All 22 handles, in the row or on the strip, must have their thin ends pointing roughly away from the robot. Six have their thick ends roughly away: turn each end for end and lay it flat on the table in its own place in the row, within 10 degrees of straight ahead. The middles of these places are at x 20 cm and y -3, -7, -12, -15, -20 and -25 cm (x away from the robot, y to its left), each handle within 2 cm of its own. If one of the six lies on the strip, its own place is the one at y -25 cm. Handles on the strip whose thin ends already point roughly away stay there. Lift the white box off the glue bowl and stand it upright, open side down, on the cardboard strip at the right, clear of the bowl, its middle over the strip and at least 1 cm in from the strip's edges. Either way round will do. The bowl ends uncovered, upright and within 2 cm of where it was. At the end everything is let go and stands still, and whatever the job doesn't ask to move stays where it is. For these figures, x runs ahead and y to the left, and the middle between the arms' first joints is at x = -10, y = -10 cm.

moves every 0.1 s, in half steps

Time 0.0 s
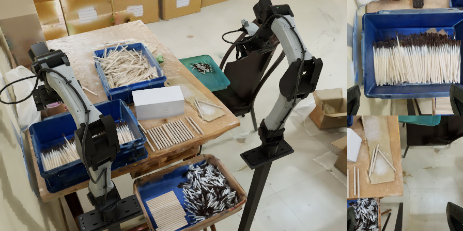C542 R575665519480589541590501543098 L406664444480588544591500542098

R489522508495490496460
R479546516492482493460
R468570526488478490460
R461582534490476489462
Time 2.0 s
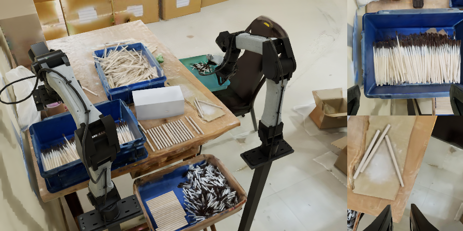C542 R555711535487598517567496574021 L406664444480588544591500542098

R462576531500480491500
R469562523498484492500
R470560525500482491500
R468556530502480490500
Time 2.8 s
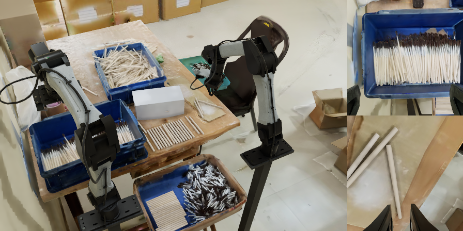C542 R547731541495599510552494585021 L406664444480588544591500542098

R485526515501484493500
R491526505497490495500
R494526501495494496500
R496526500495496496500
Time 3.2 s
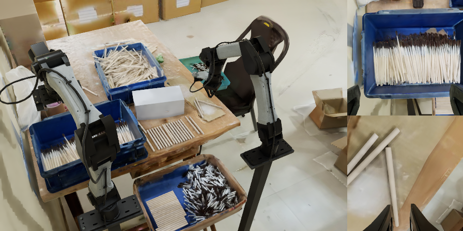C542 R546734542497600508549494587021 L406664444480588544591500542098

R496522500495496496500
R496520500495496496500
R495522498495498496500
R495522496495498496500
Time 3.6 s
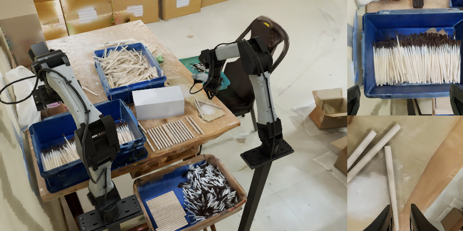C542 R547737542498600506548495587021 L406664444480588544591500542098

R495518496
R496512497
R496510497
R496508497
R496508497
R496508497
R496508497
R496508497
R496508497
R496508497
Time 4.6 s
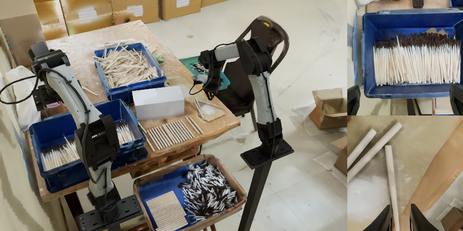C542 R546738541499600506548495588021 L406664444480588544591500542098

R496508497
R497506499
hold
hold
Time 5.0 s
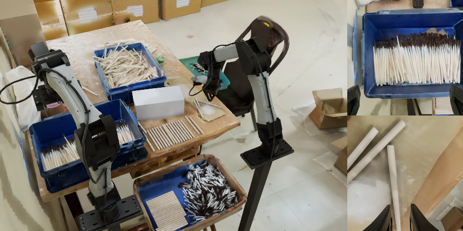C542 R546739541500600505547496588021 L406664444480588544591500542098

hold
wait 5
R498504496498498501500
R494508494
R494512492496496497500
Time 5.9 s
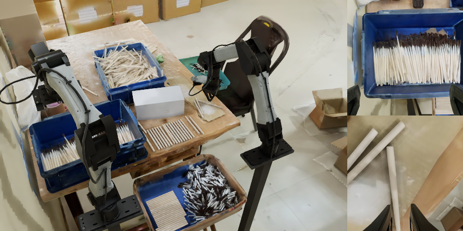C542 R546739541500600505547496588021 L406664444480588544591500542098

R493512490
R495514491
R501514493496500497500
R503514494
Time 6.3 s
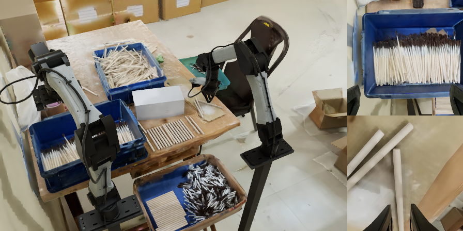C542 R545741540501600503546497589021 L406664444480588544591500542098

R505520493495500498500
R505520493495500498500
R505518493
R504518491495500498500
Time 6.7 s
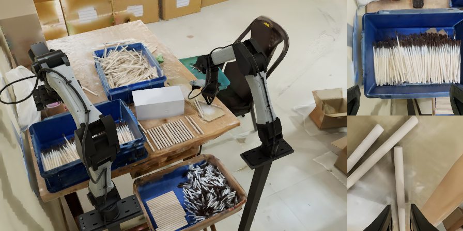C542 R545744540502600501546498589021 L406664444480588544591500542098

R504518491495500498500
R506520490494500497500
R506522490494500497500
R506520490494500497500
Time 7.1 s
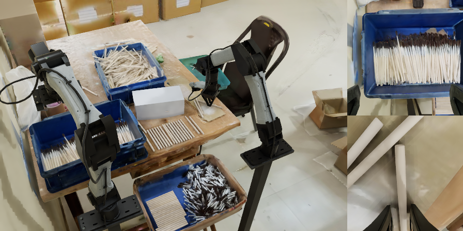C542 R546746539503600499546499589021 L406664444480588544591500542098

R506520490494500497500
R507524487494500497500
R500500500500500500500
hold
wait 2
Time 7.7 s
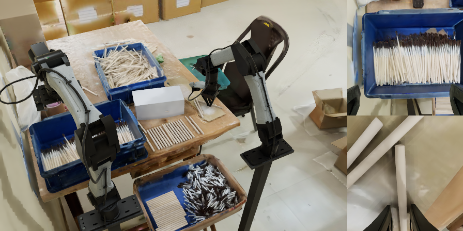C542 R546746539503600499546499589021 L406664444480588544591500542098

R500502500500500500479
R500502500500500500479
R501502497500500500493
R501502497
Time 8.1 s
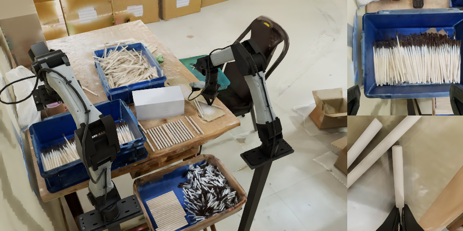C542 R546746539503600499546499589005 L406664444480588544591500542098

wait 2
R497476506506500503496
R493452513513500507496
R490426519517500511496
R485402524524500515496
R489410513520516512496
R493434499514534509496
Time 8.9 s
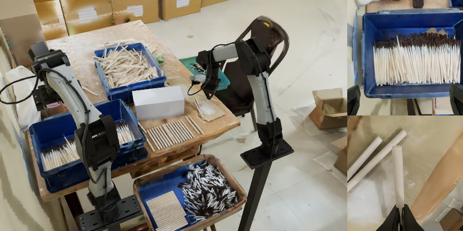C542 R544737542499600508549494587005 L406664444480588544591500542098

R500462479505548504496
R506480465498556501496
R511482456496560502496
R511476456498564501496
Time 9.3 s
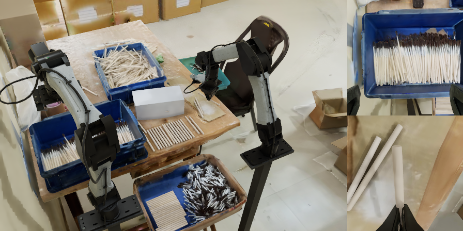C542 R543736537500600506568495573005 L406664444480588544591500542098

R512472458499564503496
R513470459501566502496
R513474457499566503496
R513476457499566503496
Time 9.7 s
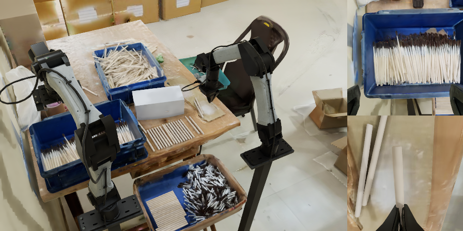C542 R544735531502600504586496551005 L406664444480588544591500542098

R513476457499564503496
R513478457499564503496
R512478458499564503496
R511478456500566504496
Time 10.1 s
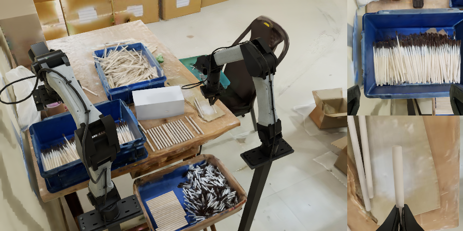C542 R545735526503600502597497524005 L406664444480588544591500542098

R511480456500566504496
R512480455498566505496
R510482459499566507496
R509486457499564507496
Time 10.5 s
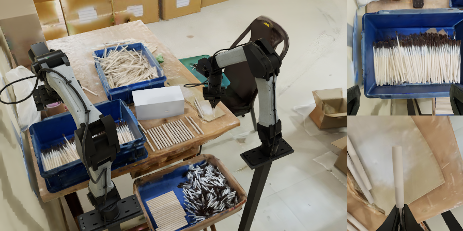C542 R546734519503600500600497494005 L406664444480588544591500542098

R509490457499564507496
R505492459502564508496
R505494463502564508496
R505498466505566509496
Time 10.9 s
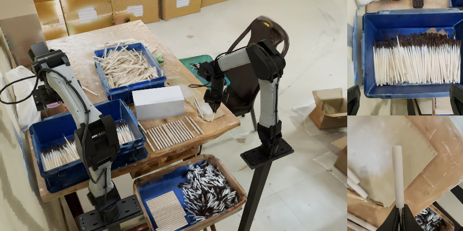C542 R547735513502600498594498466005 L406664444480588544591500542098

R506502469505566509496
R507506471505566509496
R506510477505564509496
R505514479505564509496
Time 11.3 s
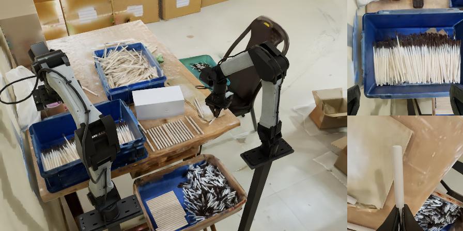C542 R549738508500600499580499440005 L406664444480588544591500542098

R502512487506564511496
R503510492506564511496
R499502498507564510496
R499498498507564510496
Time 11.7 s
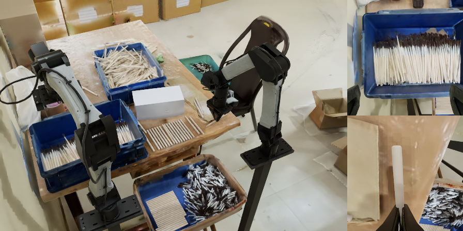C542 R550742507498600500559501420005 L406664444480588544591500542098

R503502496505548504496
R506506494501530502496
R508506494499516498496
R511510490495510496496
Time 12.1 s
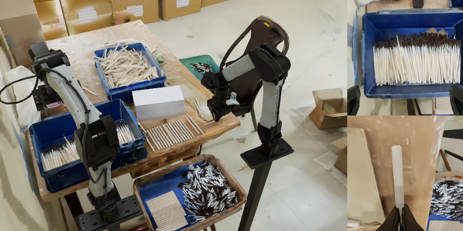C542 R549742507496600502547503412005 L406664444480588544591500542098

R515516485494506494496
R515516485494504492496
R515516485494502494496
R515516485494502494496
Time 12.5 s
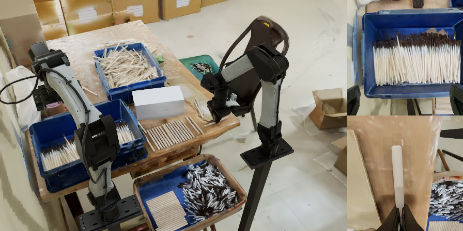C542 R550744506498600500546501411005 L406664444480588544591500542098

R514512488494502494496
R514510488494502494496
R512506489495502496496
R511502490
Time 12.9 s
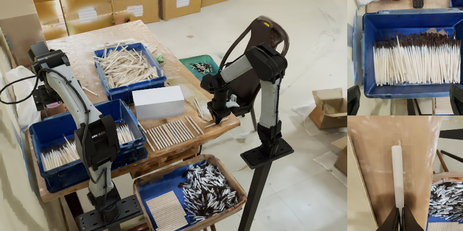C542 R550746506499600499546499411005 L406664444480588544591500542098

R510502493
R510502493
R510502493
R510502493
R510502493
R510502493
R510502493
R508500494
R505498497
R505498497
R505498497
R505498497
R505498497
R505498497
R504498495
R503498496
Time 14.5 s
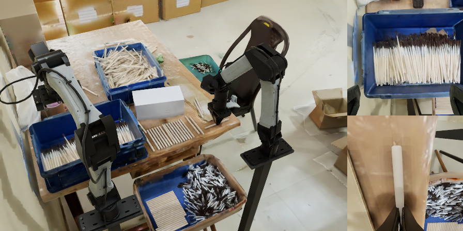C542 R551746505499600498546498411005 L406664444480588544591500542098

R503498496
hold
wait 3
R502496499502500499522
R503496501502500499522
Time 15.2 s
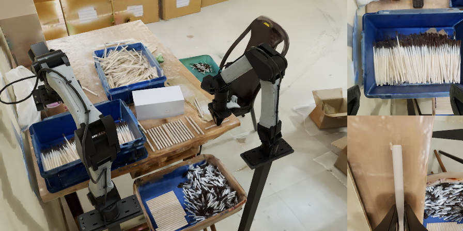C542 R551746505500600497545498411017 L406664444480588544591500542098

R501496502502500499516
R499496503
R499496503
R499496503
R503486514506500503500
R506474524510500506500
R509464534514500509500
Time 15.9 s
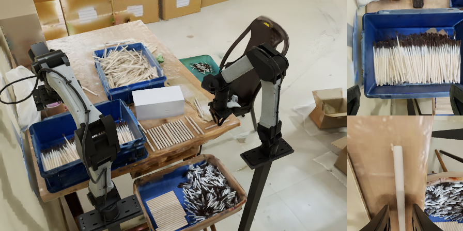C542 R551744506498600499544500410026 L406664444480588544591500542098

R513460541516498509500
R509472529514452504500
R505486518511406499500
R502494508510368493500
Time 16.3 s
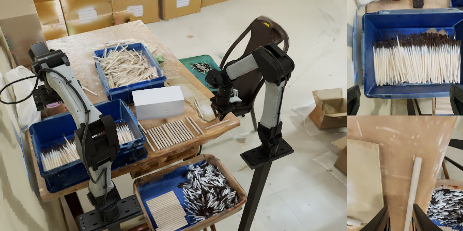C542 R552741509495600504563506422026 L406664444480588544591500542098

R502496508511350492500
R502496508511342492500
R500496509511338492500
R498496510511334492500
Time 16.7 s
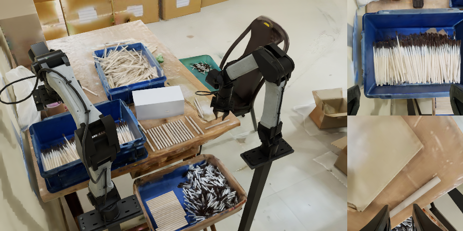C542 R553741508497600503599504484026 L406664444480588544591500542098

R498496510511334492500
R498494510511332492500
R498494510511332492500
R497494511511332492500
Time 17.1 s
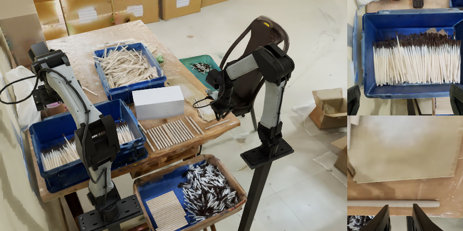C542 R554741507498600503581500559026 L406664444480588544591500542098

R495494512512334493500
R495494512512334493500
R495494512512332493500
R492494511511332494500
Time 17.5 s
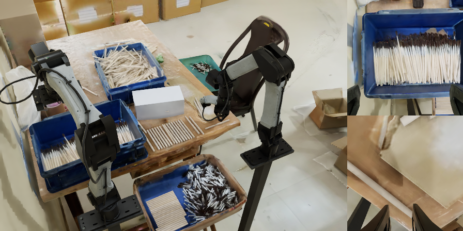C542 R555741508499600505516495599026 L406664444480588544591500542098

R492494511511332494500
R492494511508378498500
R492494511507422501500
R491494509505458502500
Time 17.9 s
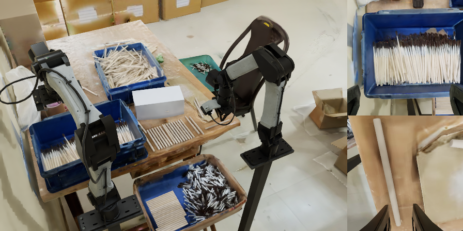C542 R555741508499600506461494592026 L406664444480588544591500542098

R491494509505478504500
R491494509505488504500
R491494509503492505500
R491494509503494505500
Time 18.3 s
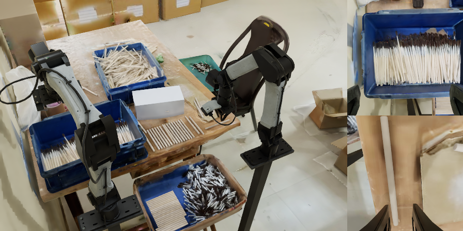C542 R556741508499600506456494590026 L406664444480588544591500542098

R491494509503496505500
R491494509503496505500
R491494509503496505500
R491494509503498505500
R491494509503498505500
R491494509503498505500
R491494509503498505500
R491494509503498505500
R491494509503498505500
R491494509503498505500
R491494509503498505500
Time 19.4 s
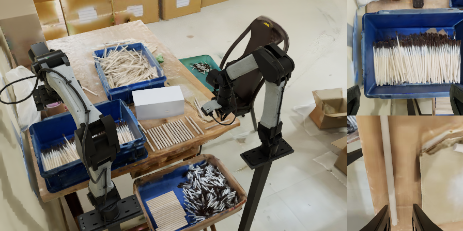C542 R556741508498600506455494589026 L406664444480588544591500542098

R490494507
R491496505
R493496504
R492496502
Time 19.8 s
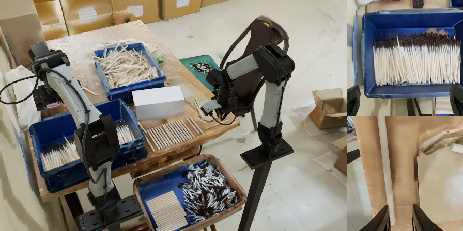C542 R555741509498600507455493589026 L406664444480588544591500542098

R492496502
R494496501
R492496502
R497500499499500503500
R500506496497500499500
R503510494
R504512491496500497500
R506518490494500497500
R509522486492500493500
R509526484489500492500
R511532483488500490500
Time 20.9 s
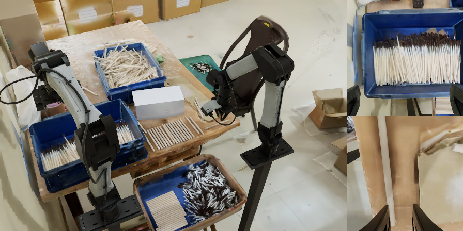C542 R556742509499600506455494589026 L406664444480588544591500542098

R512532480488500490500
R511530483488500490500
R511530483489500492500
R512532480488500490500
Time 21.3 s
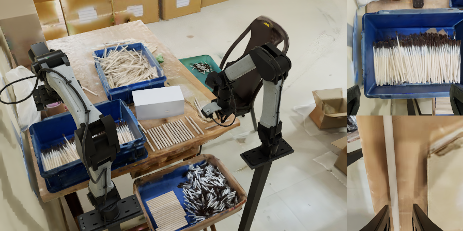C542 R556744508501600503455498589026 L406664444480588544591500542098

R512532480488500490500
R512532480488500490500
R514532479488500490500
R514530479488500490500
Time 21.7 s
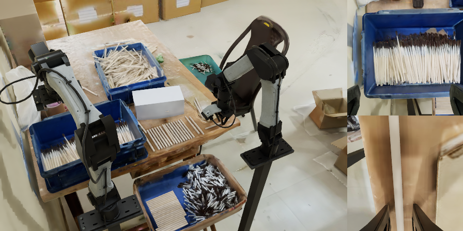C542 R557746507503600500455501589026 L406664444480588544591500542098

R514530479488500490500
R500500500500500500500
hold
R500498500
R502500499
R501500497500500500474
R500500500500500500474
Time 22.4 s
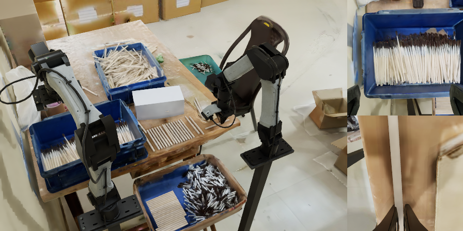C542 R557746507503600501454500589007 L406664444480588544591500542098

R502500499500500500491
hold
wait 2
R494476506507500505496
R486454516515500510496
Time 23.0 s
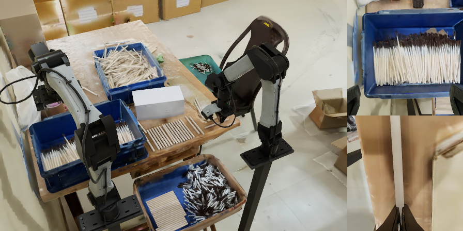C542 R556745508501600503454498589005 L406664444480588544591500542098

R481430524523500517496
R480420526526500520496
R479448511515516512496
R480478497502532504496
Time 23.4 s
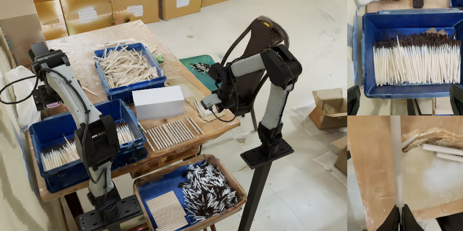C542 R553734512491598516458481589005 L406664444480588544591500542098

R474502484490546498496
R463508481487554498496
R458508479487560498496
R458510479487562498496
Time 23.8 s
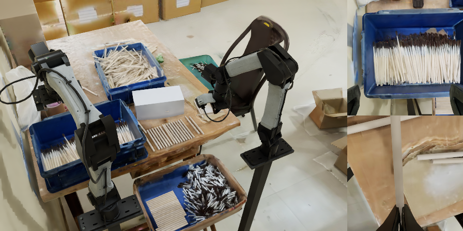C542 R547733509494599514479485597005 L406664444480588544591500542098

R459508479488564499496
R460508480488566499496
R460508480488566499496
R458510479488566499496
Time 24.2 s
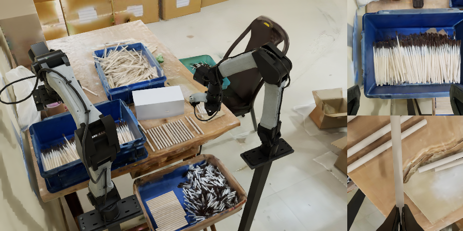C542 R541733506496599510507490599005 L406664444480588544591500542098

R457510478488566502496
R457510478488566504496
R454510477488564504496
R451510476489564506496
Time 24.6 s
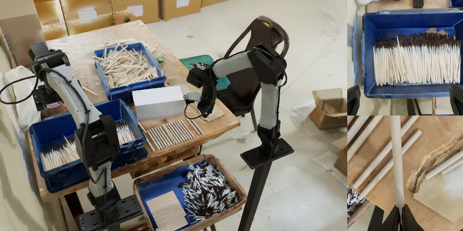C542 R535734503496600508535494593005 L406664444480588544591500542098

R448510475489564506496
R449510477489564506496
R448510478490564507496
R449512477490564507496
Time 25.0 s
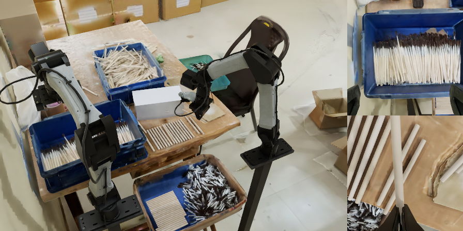C542 R528734499495600506560499580005 L406664444480588544591500542098

R450512479492564506496
R448512482493564508496
R452510487496564509496
R459510490497564511496
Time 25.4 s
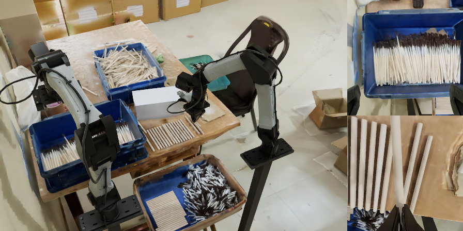C542 R522734496493600505580503560005 L406664444480588544591500542098

R472520494496548505496
R482528496497532499496
R489536497495518496496
R491534496497510495496
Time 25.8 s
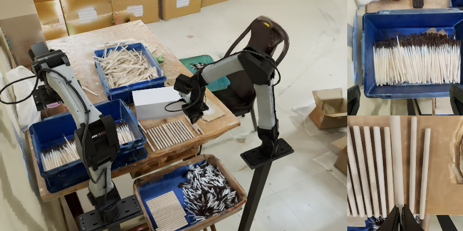C542 R521736495493600504588504547005 L406664444480588544591500542098

R492532497497504495496
R494530497497502495496
R495532496496502493496
R495532496496502493496
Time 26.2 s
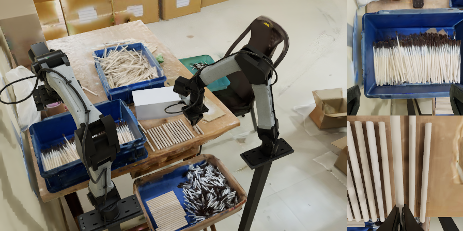C542 R522739495496600502589503546005 L406664444480588544591500542098

R494526497
R492520497
R490514498
R488512499
R490514498
R490512498
R488512499
R490514498
R490512498
R490512498
R488512499
R490512498
R489512501
R488512499
R488512499
R490512498
R490512498
R488512499
R488512499
R488512499
R490512498
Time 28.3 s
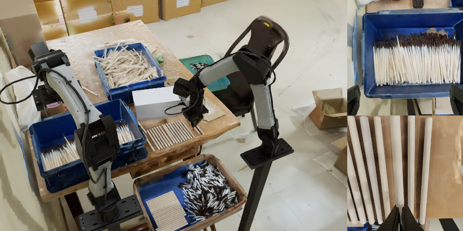C542 R522740495497600501589502545005 L406664444480588544591500542098

R488512499
R491512500
R491508500
R491508500
R491508500
R491508505502506499496
